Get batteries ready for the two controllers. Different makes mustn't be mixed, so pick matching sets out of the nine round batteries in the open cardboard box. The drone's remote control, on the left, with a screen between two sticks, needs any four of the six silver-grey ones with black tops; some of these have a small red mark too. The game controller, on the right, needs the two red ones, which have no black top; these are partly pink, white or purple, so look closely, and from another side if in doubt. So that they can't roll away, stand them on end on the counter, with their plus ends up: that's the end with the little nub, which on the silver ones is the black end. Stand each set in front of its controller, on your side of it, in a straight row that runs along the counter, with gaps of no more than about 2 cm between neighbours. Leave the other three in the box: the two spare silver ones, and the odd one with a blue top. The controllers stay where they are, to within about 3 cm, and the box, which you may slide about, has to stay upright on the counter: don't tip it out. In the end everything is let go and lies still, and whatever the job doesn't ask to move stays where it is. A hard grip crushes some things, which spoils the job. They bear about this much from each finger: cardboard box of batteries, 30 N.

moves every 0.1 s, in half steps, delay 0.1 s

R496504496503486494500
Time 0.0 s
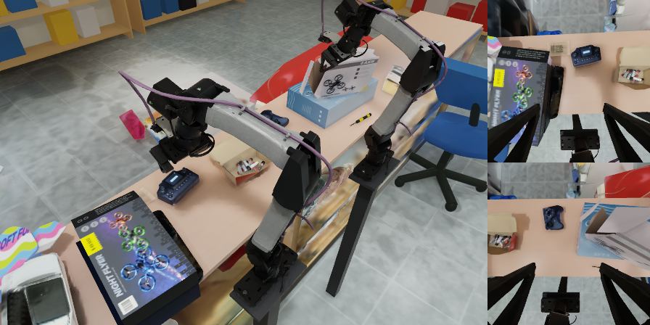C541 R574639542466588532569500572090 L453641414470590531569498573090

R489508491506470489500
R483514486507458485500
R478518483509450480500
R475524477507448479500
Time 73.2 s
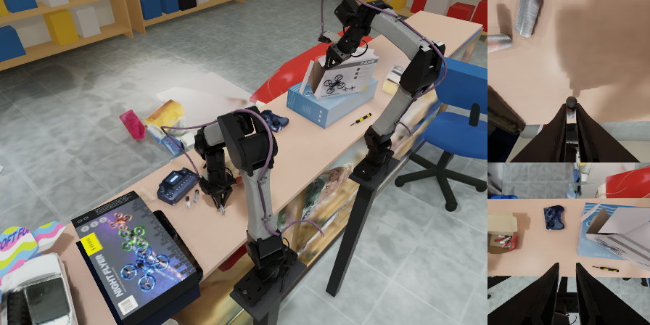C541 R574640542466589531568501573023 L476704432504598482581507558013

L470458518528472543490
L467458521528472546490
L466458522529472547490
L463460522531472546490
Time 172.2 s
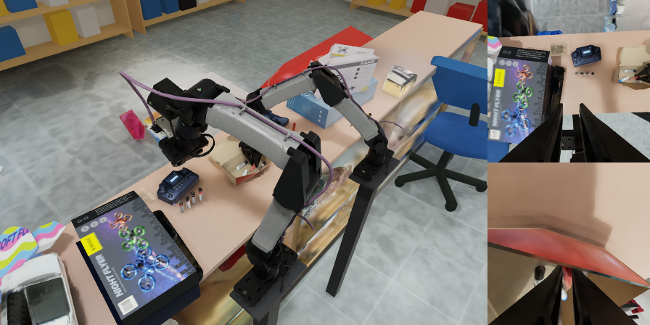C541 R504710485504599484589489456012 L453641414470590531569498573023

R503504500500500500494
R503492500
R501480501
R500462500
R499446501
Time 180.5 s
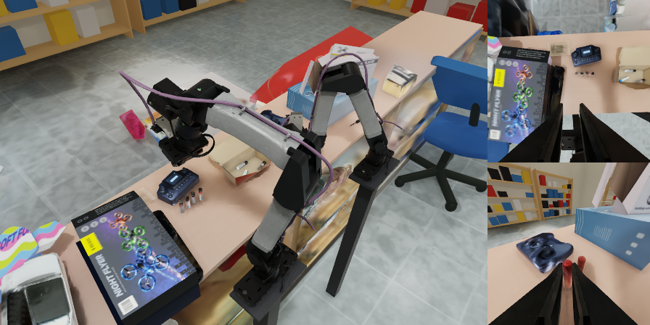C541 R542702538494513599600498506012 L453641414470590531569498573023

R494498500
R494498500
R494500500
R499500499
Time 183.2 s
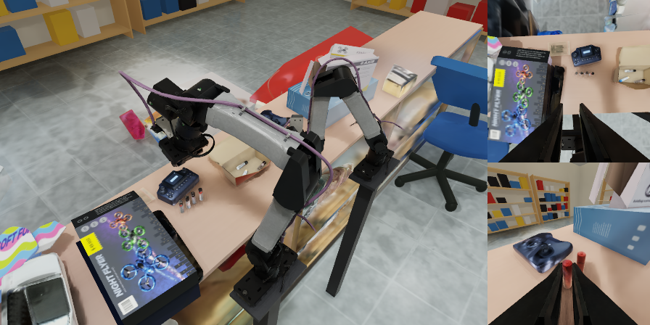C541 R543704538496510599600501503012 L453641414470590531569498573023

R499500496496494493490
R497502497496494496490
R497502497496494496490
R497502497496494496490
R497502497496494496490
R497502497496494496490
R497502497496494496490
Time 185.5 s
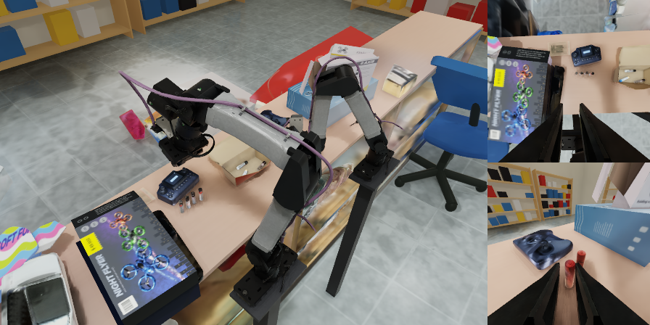C541 R543705538494513599600498506021 L453641414470590531569498573023

R503470463
R505442465501500504500
R512426469503498503500
R520406463499490496514
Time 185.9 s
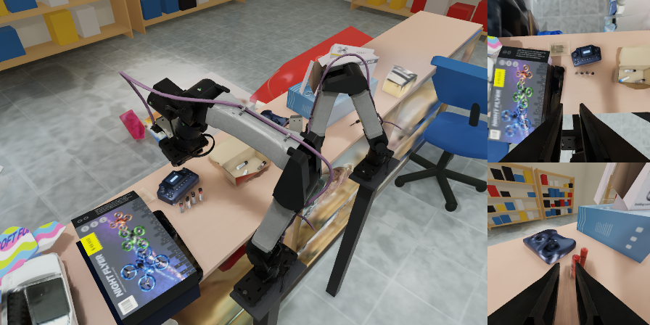C541 R541701533492514599600499508021 L453641414470590531569498573023

R519396456496484490514
R520392449485480484523
R520400446473478476515
R520416458468484470508
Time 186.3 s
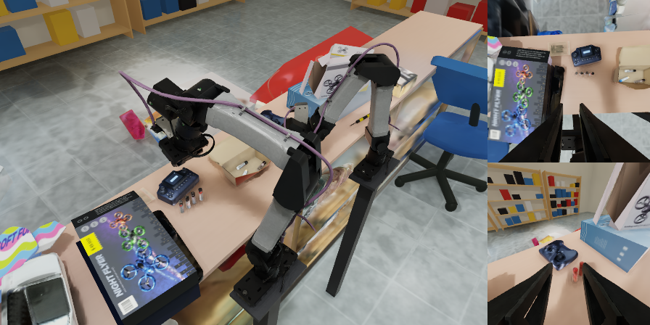C541 R541683525483517597598502517045 L453641414470590531569498573023

R524430468468490467500
R533468485476496467500
R537494492485498473500
R534506495492500480500
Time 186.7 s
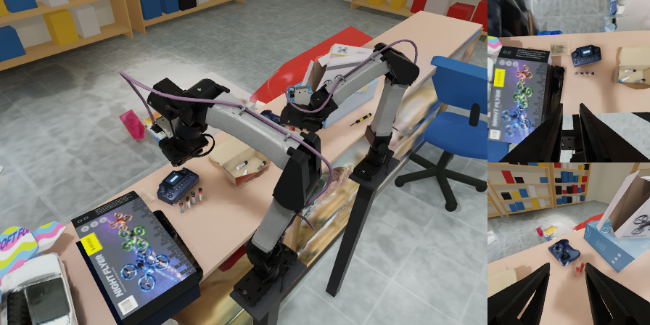C541 R540671521479531593597497523049 L453641414470590531569498573023

R524500496496500490500
R517494497
R511490497
R509490497
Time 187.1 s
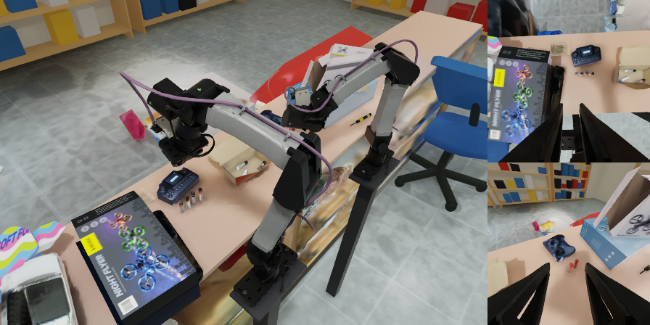C541 R543673520481535592597491523049 L453641414470590531569498573023

R506492497
R501496499
hold
hold
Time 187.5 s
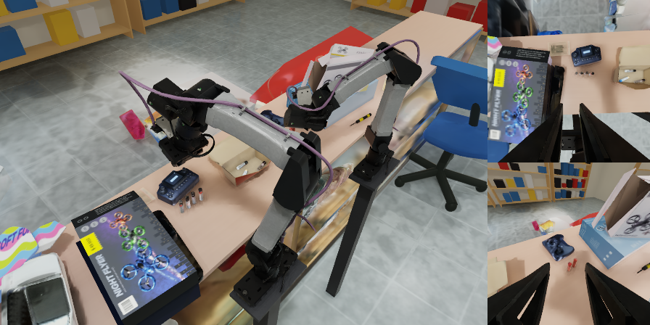C541 R544672520481535592597491523049 L453641414470590531569498573023

R497496500
R497496500
hold
hold
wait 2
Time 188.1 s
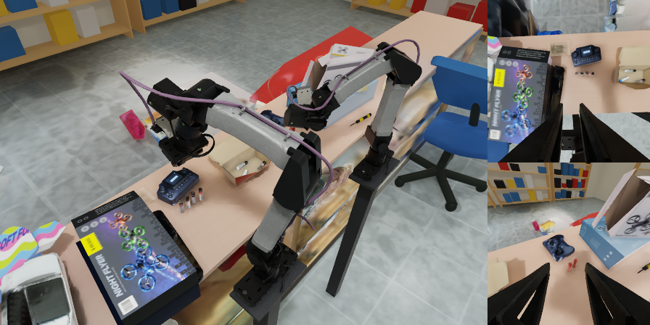C541 R544672520481535592597491523049 L453641414470590531569498573023

hold
hold
hold
hold
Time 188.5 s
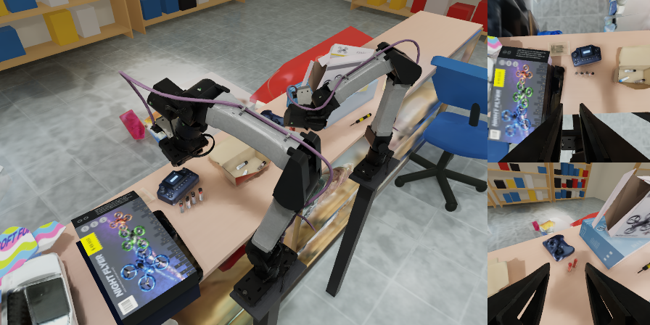C541 R544672520481535592597492523049 L453641414470590531569498573023

hold
hold
hold
hold
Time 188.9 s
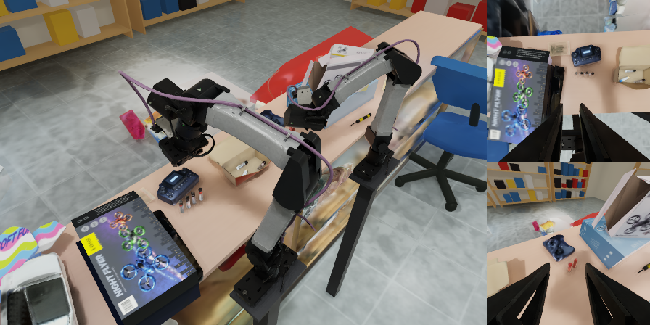C541 R544672520481535592597492523049 L453641414470590531569498573023

hold
hold
hold
hold
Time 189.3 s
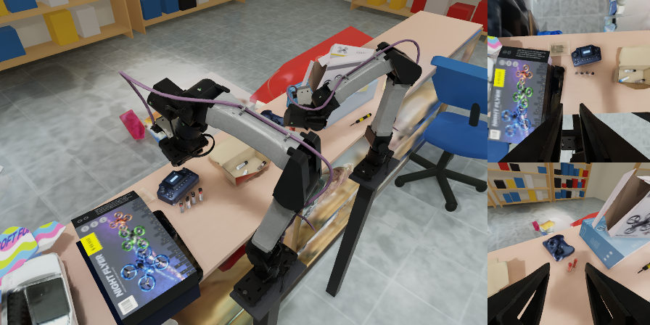C541 R544672520481535592597492523049 L453641414470590531569498573023

done
